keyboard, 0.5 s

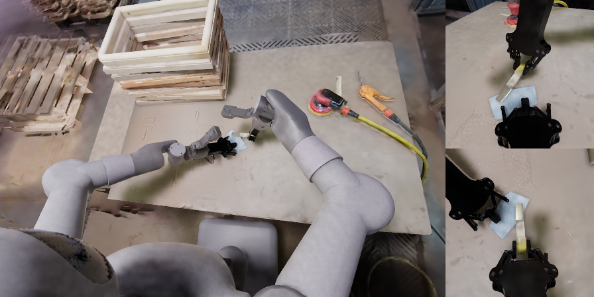R -49 818 380, -30 94 12, 31 -2 95, 21. L -125 843 349, 80 52 31, 36 0 -93, 0. Camera 861, -19 91 37, 98 20 0

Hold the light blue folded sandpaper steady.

R> d8 r25 s3 x21
